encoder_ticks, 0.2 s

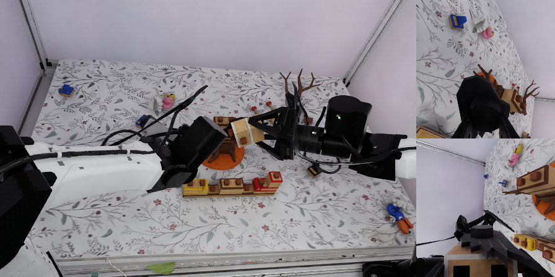R joints 51 89 55 14 -12 72, 286 -18 222, 45 83 -33, 6 -40 -92, 74. L joints -54 90 53 -10 -36 -95, 314 137 149, 81 -12 -57, 45 -51 73, 29. Camera -122 206 699, 62 -18 -77, -10 -98 15
2630,3065,2668,2209,1907,2866,74,1437,3075,2653,1937,1643,970,29

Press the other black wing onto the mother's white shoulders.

2624,3022,2588,2312,2026,2939,61,1357,3091,2651,2075,1555,934,17
